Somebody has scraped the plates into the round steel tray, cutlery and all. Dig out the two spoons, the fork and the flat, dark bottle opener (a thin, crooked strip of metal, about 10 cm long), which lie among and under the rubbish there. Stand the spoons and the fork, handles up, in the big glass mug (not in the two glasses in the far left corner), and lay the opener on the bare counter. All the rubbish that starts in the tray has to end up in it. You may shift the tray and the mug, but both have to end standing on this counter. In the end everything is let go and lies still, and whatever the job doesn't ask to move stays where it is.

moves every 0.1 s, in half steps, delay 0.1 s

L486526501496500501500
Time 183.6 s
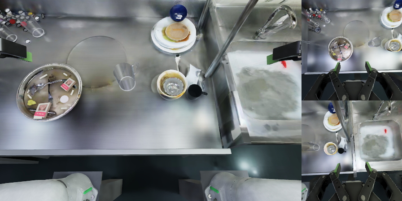C564 R588586323499588547600502500088e576542173 L407584321498588547600502500088e427540173

L473552500494502499500
L459574501490502500500
L447588503490504502500
L442592507489504505500
L453570508491504504500
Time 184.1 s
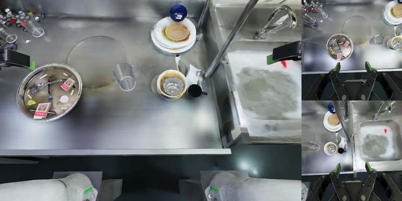C564 R588586323499588547600502500088e576542173 L403594320500590543600500499088e427538175

L453570508491504504500
L450572507491506506500
L446582506491506506500
L454568506491506506500
L454570504491504504500
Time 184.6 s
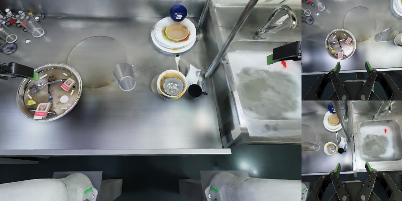C564 R588586323499588547600502500088e576542173 L396607320501593537600500498088e426532182

L450574505491504506500
L444582506489506506500
L452570504491506506500
L452574504491506504494
L450576505489506505494
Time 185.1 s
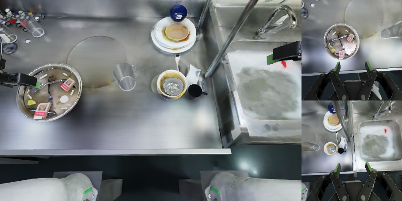C564 R588586323499588547600502500088e576542173 L389620321501595532600500496087e423525192

L444584504489506505495
L452570504491504506500
L450572505489506506500
L450576505489506506500
L444582506487506505500
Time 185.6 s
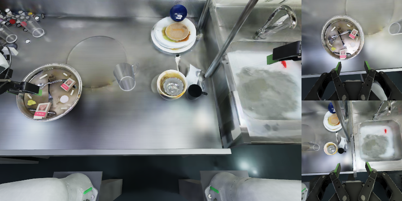C564 R588586323499588547600502500088e576542173 L383634320501596526600500495082e420519205

L451566509489506505500
L452570513489506505500
L452574517489508505500
L450582515489508505500
L458568515490506502500
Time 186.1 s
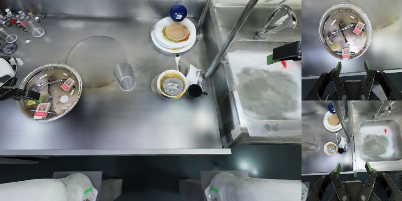C564 R588586323499588547600502500088e576542173 L375647319500598520600501493082e415515221

L458574515490504502500
L456576516490504502500
L456576516490506502500
L458570513491506504500
L464564514493504506500
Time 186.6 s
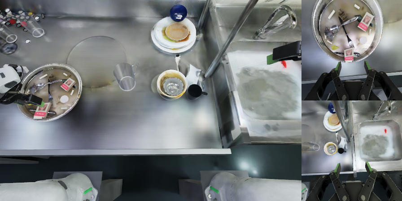C564 R588586323499588547600502500088e576542173 L368660319501599514600500491082e412515240

L470554515495504505500
L478546513
L482538512
L488532513
L490526512
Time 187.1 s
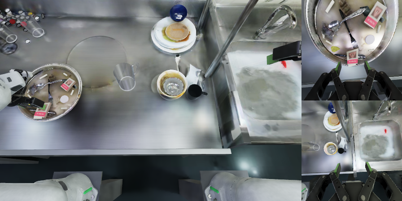C564 R588586323499588547600502500088e576542173 L364669320500599511600501491082e412517255

L490524510
L488522509498502502500
L487522507
L487518507
L489514506
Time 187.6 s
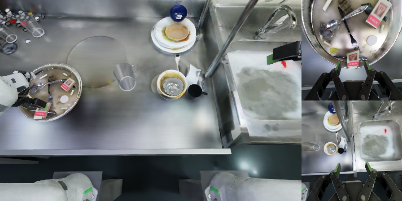C564 R588586323499588547600502500088e576542173 L364672321500600510600501490082e412519261

L491508506
L491506506
L493504506
L493502506
L493502504
L493502504
L493502504
L495502505
L495502505
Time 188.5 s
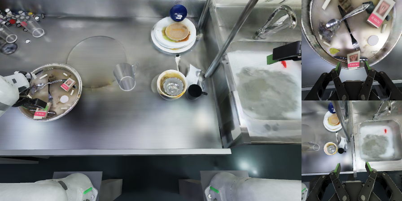C564 R588586323499588547600502500088e576542173 L363673321500600509600501490082e412520263

L495504503
L495504503
L495504503
L497504503
L497502505
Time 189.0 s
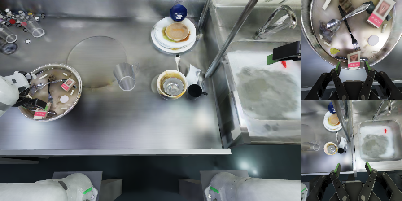C564 R588586323499588547600502500088e576542173 L363673321500600509599501490082e412520263

L497502503
L497502503
L497502503
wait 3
L501502494500500500495
L505502485500500500495
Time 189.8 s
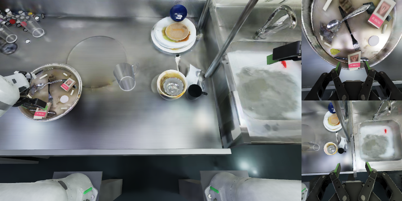C564 R588586323499588547600502500088e576542173 L363674321500600510599501490082e412520264

L507502478500500500494
L510502471
L511510475
L513516483
L510520490
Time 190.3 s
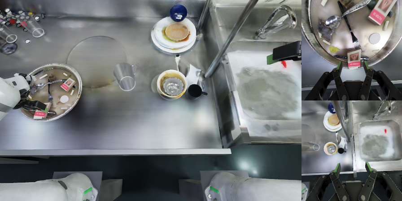C564 R588586323499588547600502500088e576542173 L363675319499600510599502490076e412520264

L507524492
L505522493
L501520496
L500516500
L498512502
